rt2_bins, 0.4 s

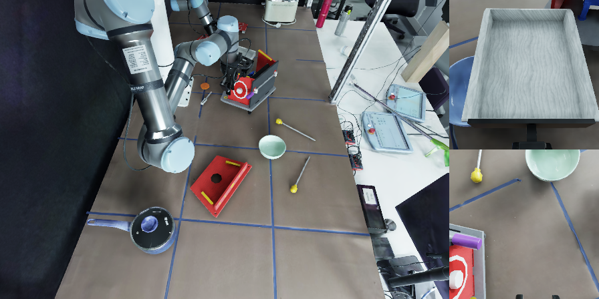R 376 -269 270, 6 3 -100, -41 -91 -5, 32. L 291 279 126, 48 -17 -86, -41 -91 -5, 27. Camera 404 -1125 1024, -3 57 -82, 100 7 1

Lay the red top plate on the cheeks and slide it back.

0 129 109 124 129 127 135 163 112 120 122 126 129 120 255
